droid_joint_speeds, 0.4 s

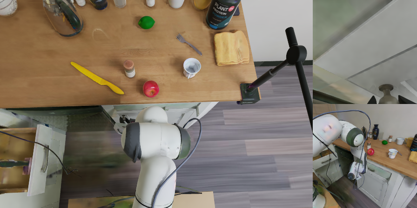R joints -12 60 14 -118 150 133 -98, 528 144 231, 67 46 -58, 0 -78 -63, 29. Camera 241 -32 1456, 30 -3 -95, -4 -100 2

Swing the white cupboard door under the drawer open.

[-0.03, -0.06, -0.03, -0.12, -0.27, 0.03, 0.06, 1.00]
